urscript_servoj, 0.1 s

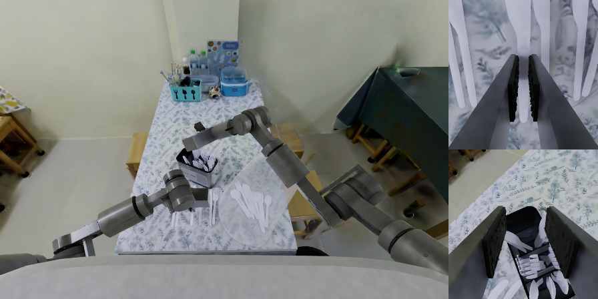R joints 153 -105 -124 -47 35 62 -3, 642 126 253, 47 54 -70, 66 -74 -13, 33. L joints -108 -93 153 -90 -7 95 -63, 451 131 51, 18 -4 -98, -1 -100 4, 8. Torso joints 359. Base. Head 0 49. Camera 61 2 868, 66 0 -76, 0 -100 0
servoj([2.6785, -1.8322, -2.1688, -0.8175, 0.6136, 1.0844, -0.0498]) # right
rq_move(166) # right
servoj([-1.8843, -1.6284, 2.6727, -1.5768, -0.1149, 1.6533, -1.1067]) # left
rq_move(234) # left
set_torso([0.359])
set_base([0.000, 0.000, 0.0000])
set_head([0.0001, 0.8495])

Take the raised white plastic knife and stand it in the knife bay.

servoj([2.6205, -1.8088, -2.0973, -0.8991, 0.6369, 1.1405, 0.0701]) # right
rq_move(178) # right
servoj([-1.7887, -1.5259, 2.6448, -1.8602, -0.0353, 1.6401, -0.9103]) # left
rq_move(255) # left
set_base([0.000, 0.000, 0.0019])
set_head([0.0000, 0.8474])
